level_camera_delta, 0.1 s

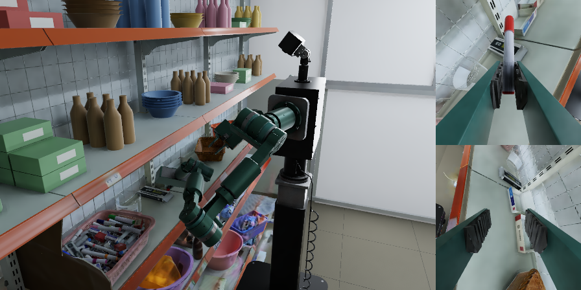R -24 623 1644, -71 55 -44, -70 -61 38, 45. L -213 644 1253, -38 63 68, 92 32 22, 13. Camera 779, 0 34 94, 100 0 0

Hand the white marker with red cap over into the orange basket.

R500499487503498500498 L505500513500503502487
